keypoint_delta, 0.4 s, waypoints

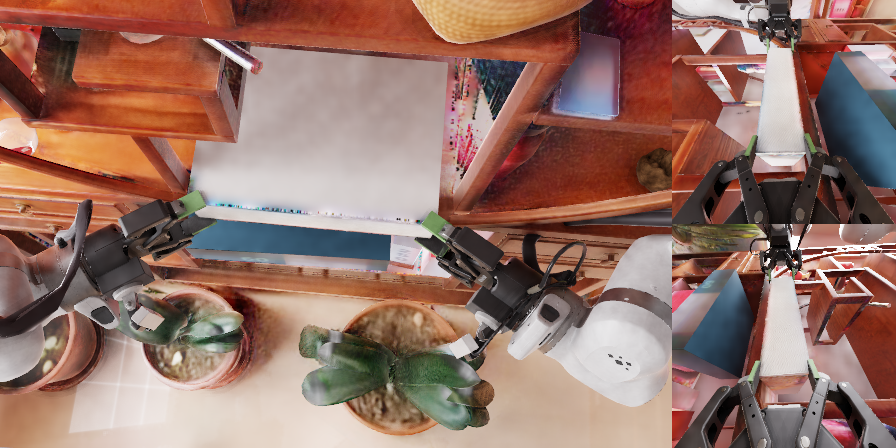R 119 854 230, -80 0 60, 0 -100 0, 75. L -176 853 258, 88 -1 47, 1 100 0, 75. Camera 1291, 0 96 27, 100 0 0

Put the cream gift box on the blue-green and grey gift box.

R499500486498458497498539497 L497502485502462496504542496
